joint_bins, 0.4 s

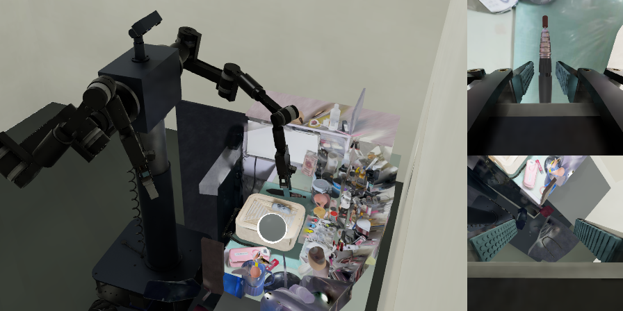R joints 49 -8 -113 99 120 -21, 304 -503 428, 30 2 -95, 60 -78 18, 84. L joints 13 96 -29 105 -71 137, 582 127 32, 20 1 -98, 9 -100 1, 37. Camera 918 -1470 1321, -28 78 -56, 94 34 0

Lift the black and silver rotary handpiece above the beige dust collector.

128 128 128 128 128 128 255 130 130 132 128 130 131 115
